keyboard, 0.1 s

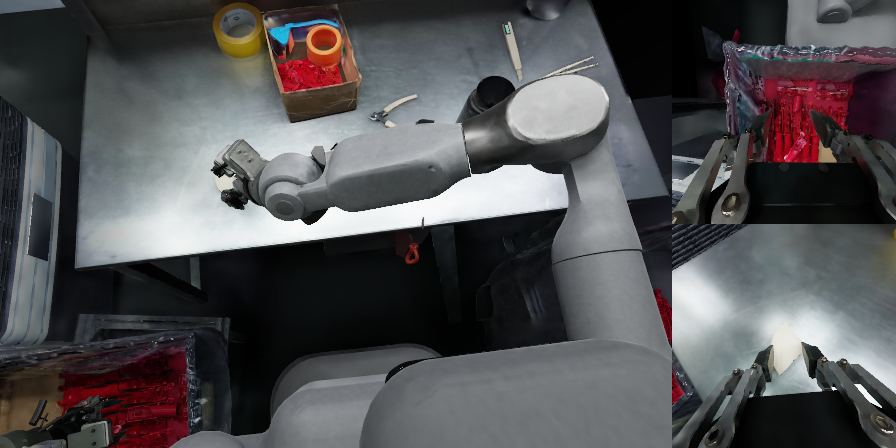R -215 835 342, -51 80 33, 55 1 84, 40. L -422 937 -105, 26 95 16, 16 12 -98, 56. Camera 849, 0 95 30, 100 0 0

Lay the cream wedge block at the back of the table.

R> r2 x40
